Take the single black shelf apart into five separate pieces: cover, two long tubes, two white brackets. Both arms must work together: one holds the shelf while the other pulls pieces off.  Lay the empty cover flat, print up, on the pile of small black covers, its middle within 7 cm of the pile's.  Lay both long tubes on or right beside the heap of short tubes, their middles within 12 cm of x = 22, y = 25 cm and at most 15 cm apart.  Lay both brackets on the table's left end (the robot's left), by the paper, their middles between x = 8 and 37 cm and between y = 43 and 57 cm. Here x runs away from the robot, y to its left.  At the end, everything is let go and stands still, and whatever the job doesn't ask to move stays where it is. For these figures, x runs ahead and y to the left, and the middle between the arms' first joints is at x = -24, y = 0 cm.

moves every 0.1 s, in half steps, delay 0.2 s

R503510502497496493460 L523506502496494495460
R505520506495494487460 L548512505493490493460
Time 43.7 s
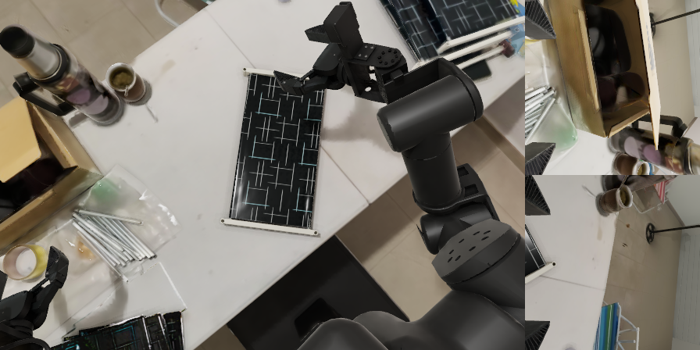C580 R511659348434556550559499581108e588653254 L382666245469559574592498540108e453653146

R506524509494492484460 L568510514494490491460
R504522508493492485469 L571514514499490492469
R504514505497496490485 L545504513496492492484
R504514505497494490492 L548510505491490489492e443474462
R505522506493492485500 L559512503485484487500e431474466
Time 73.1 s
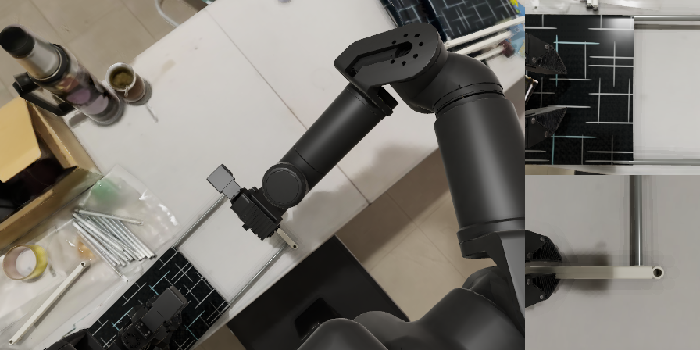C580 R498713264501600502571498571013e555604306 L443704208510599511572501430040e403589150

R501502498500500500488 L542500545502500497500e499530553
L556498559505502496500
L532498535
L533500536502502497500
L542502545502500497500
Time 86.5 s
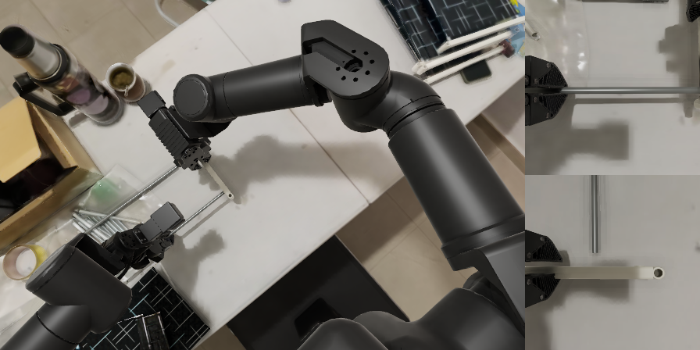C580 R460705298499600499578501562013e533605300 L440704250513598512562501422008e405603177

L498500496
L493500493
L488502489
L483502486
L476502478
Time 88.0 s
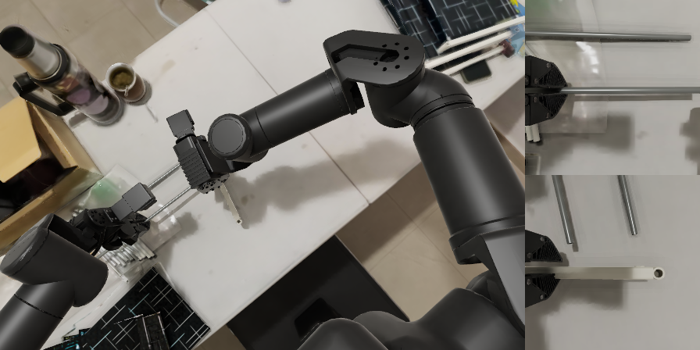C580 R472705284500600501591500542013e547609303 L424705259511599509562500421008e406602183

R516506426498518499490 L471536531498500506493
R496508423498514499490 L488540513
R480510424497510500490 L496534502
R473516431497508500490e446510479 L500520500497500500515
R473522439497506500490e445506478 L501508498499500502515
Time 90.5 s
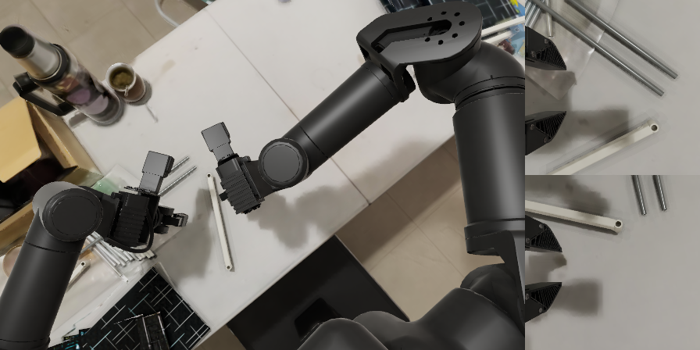C580 R489697280495600508590501544036e562598308 L446698262503600505598499478050e416615198

R549488552503490502500 L546502484496476502500
R550488550504490501500 L552502483497476500500
R548488549506488502500 L553502484497476500500
R544490546503490502500 L550502484497478500500
R529494528502494501500 L535502488497488500500e498488506
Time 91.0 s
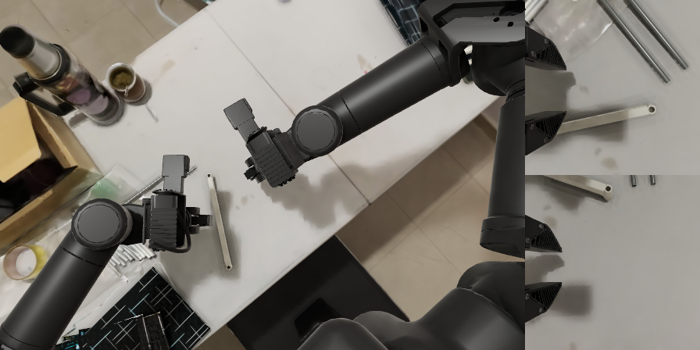C580 R501694293493599511585500553036e577592309 L458698259500600503600500503050e416614197

R523494526502496501500 L530502492498492499500e495478511
R524494522502494501500 L520498497500490503500
R524496525502494501500 L523498495499490502500
R519496518 L522500493498492499500
R512498514 L515502496e496478512
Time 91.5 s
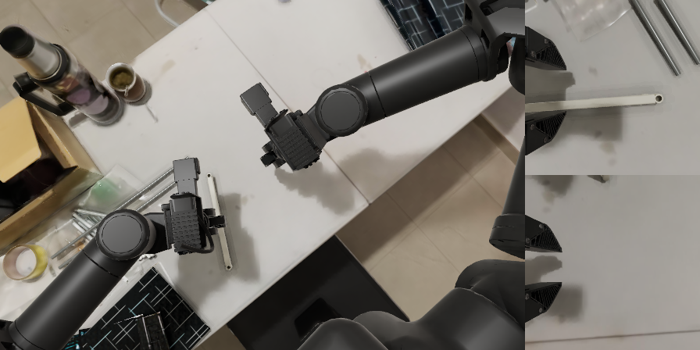C580 R508692301490599513581500559036e587588307 L466698257499600501599501516050e415614197

R510498510502498501500 L512502497500496500500e496470517
R511498508 L504498501
R513498507500496500500 L511498498499496502500
R510498507 L511500498
R510498510501498498500 L512500497500496500500e499480512
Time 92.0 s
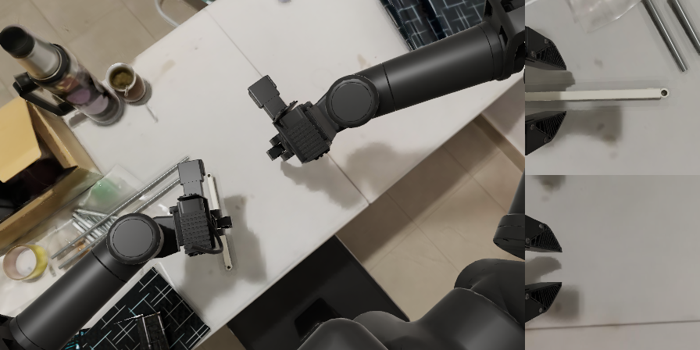C580 R511691304489598514580500560036e591588305 L469698256499600501598500520050e415611199

R507500507 L510502497e497474515
R503500502
hold
hold
hold
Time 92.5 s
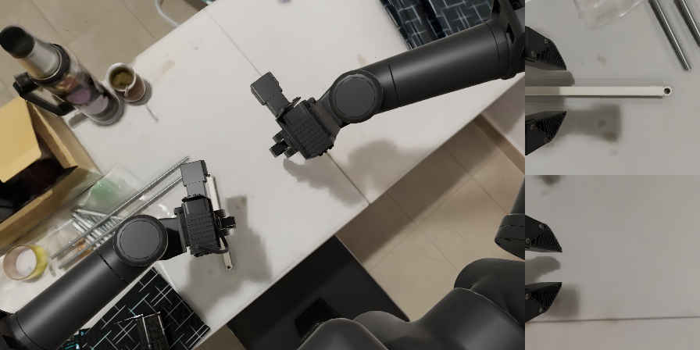C580 R513691306490598514579499561036e592587305 L471698255499600500597501523050e415608201

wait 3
L499518509500500500480
L498536520500498500480
L494552518497498500485
L496558512497500500495
L498550503
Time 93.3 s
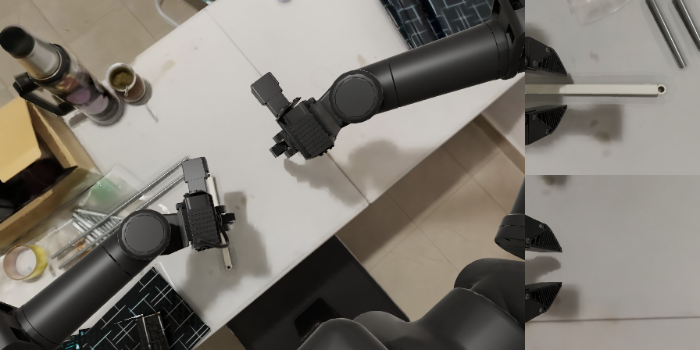C580 R513691306490598514579499561036e592587305 L471702258499600501597500523034e417610203

L500538497
L500520497500500500469
L500508497500500500469
L498502499500500500479
L498502499500500500488
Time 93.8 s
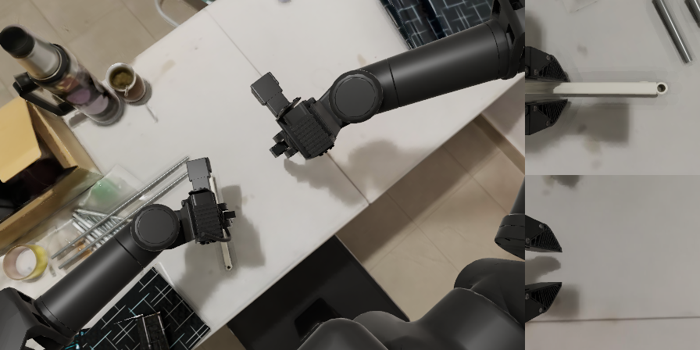C580 R513691306490598514579499561036e592587305 L471711260499600500597501523018e420613205

L498502499500500500488
L498502499500500500488
L493480493500506500490
L487456488500510500490
L469442485500516500490
L458444483502518501490
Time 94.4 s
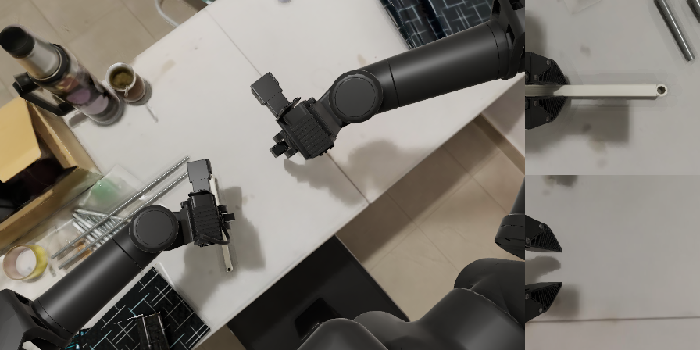C580 R513691306490598514579499561036e592587305 L471709258500600500598500520013e418612204

L443462477502518501490
L439476471502518501490
L432490468502516501490
L434496465500516500490
L431498463499516502490
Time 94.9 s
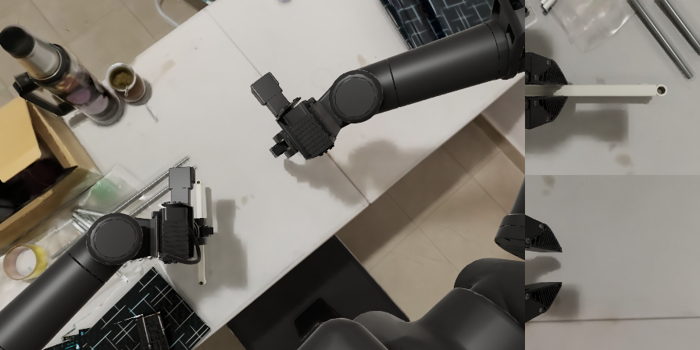C580 R513691306490598514579499561036e592587305 L459699252500600500600500504013e411603197

L432498464499516502490
L434498465502514501490
L433496467502514501490e484498450
L434496465500516500490
L438500466500514500490
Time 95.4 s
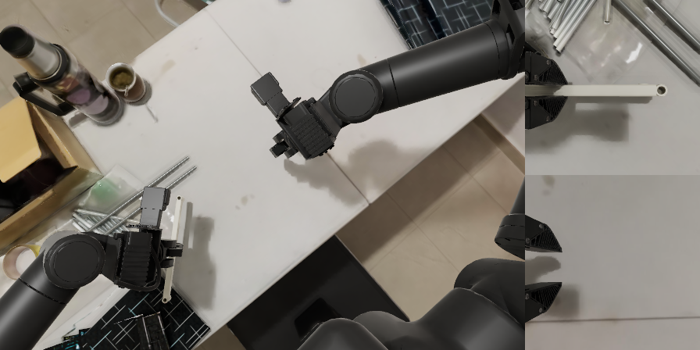C580 R513691306490598514579499561036e592587305 L443699242499600500599501488013e406599186

L437500465500514500490
L438498463500516500490
L437498465500516500490
L438498463500516500490
L438498463502514501490
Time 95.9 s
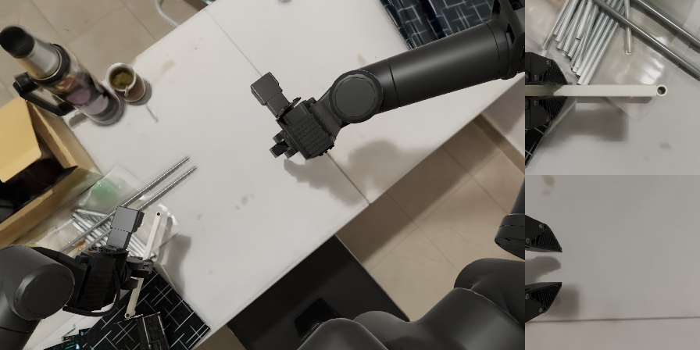C580 R513691306490598514579499561036e592587305 L426699233500600500596500473013e404598175

L438496463502514501490e493466451
L436498462500516500490e495462455
L432496461499516502490
L435498461499516502490
L437500460500516500490
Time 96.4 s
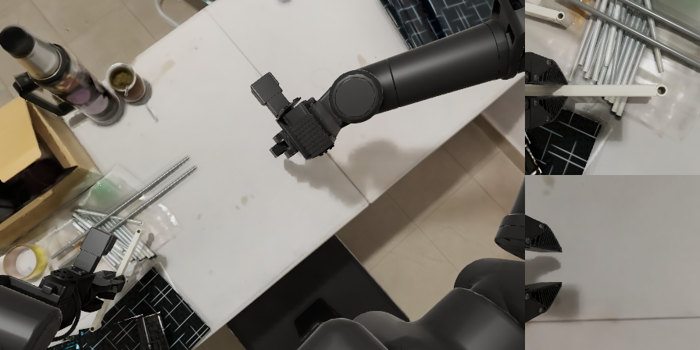C580 R513691306490598514579499561036e592587305 L410699224500600501591500459013e402592162

L436500459500514500490
L436500459499514502490
L433500460500514503490
L433500460500514500490
L431500458500514500490
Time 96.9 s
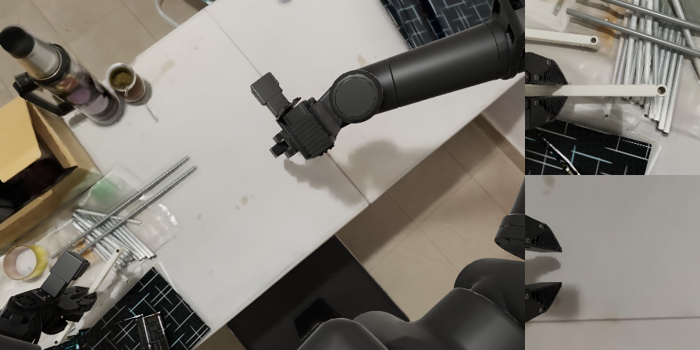C580 R513691306490598514579499561036e592587305 L395699215500600501584501446013e403587151

L432500461500514503490e513508458
L433506460499514502490e511512464
L437514460500516500490
L449534468500510500490
L465554473
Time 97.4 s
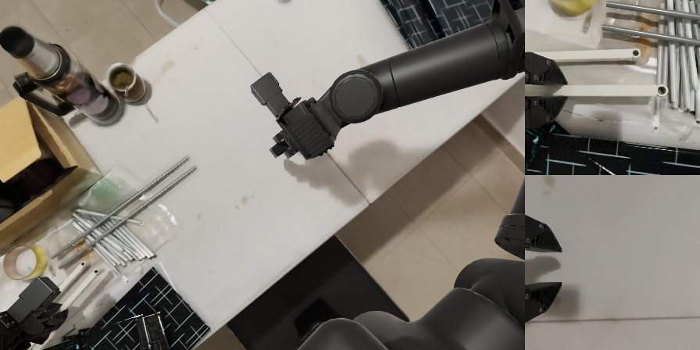C580 R513691306490598514579499561036e592587305 L379700206500600501574501433013e405588142

L484552484
L494542488
L496522495500500500514
L499510494500500500512
L498502499500500500510
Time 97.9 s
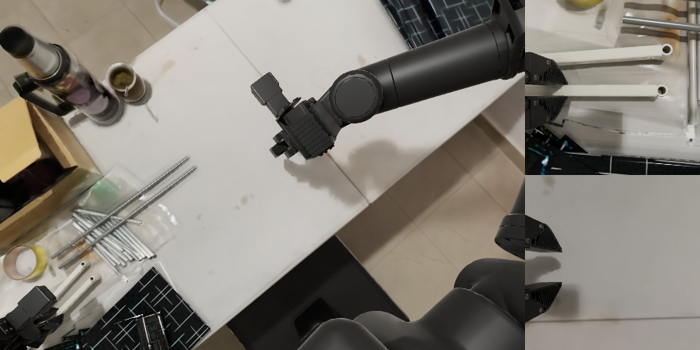C580 R513691306490598514579499561036e592587305 L372709202499600501573501431013e405591144

hold
hold
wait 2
L501482498
L500462500
L496436502
